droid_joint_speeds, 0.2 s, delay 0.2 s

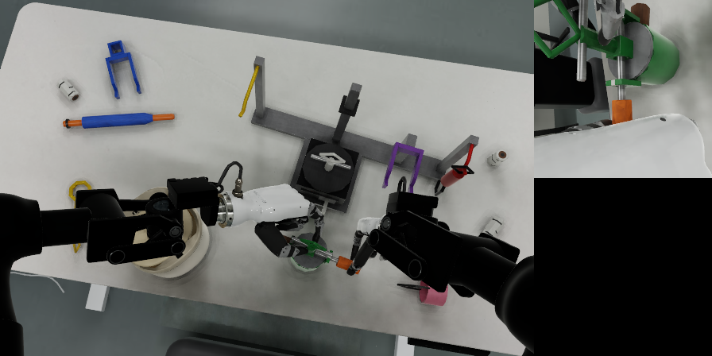R joints 118 -18 -49 98 -2 15 -26, 283 -151 68, -55 50 -67, 71 -16 -69, 18, tips -42 132 183, -43 173 195, -48 131 147, -67 136 137, -87 143 130. L joints -68 21 7 -87 60 9 -2, 302 -77 102, -53 -69 -50, 79 -61 0, 14, tips 17 115 195, 17 167 199, 28 130 154, 49 134 149, 71 139 144. Camera 182 -23 967, 25 4 -97, 16 -99 0

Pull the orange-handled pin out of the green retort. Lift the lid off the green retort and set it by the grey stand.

[0.02, -0.41, -0.28, 0.17, -0.43, 0.04, 0.21, 0.98, 0.000, 0.000, 0.000, 0.000, 0.000, 0.000, 0.000, 0.000, 0.000, 0.000, 0.000, 0.000, 0.000, 0.000, 0.000, 0.00, 0.00, 0.00, 0.00, 0.00, 0.00, 0.00, 1.00, 0.000, 0.000, 0.000, 0.000, 0.000, 0.000, 0.000, 0.000, 0.000, 0.000, 0.000, 0.000, 0.000, 0.000, 0.000]
